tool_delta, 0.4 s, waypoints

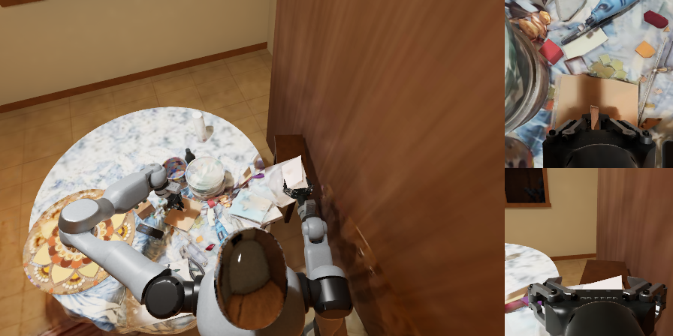R 213 1148 653, -14 24 96, 99 0 15, 102. L -334 1263 537, 21 98 -6, -28 0 -96, 12. Camera 1314, 1 85 52, 100 -1 0

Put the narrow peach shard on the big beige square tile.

L495486528500500500488
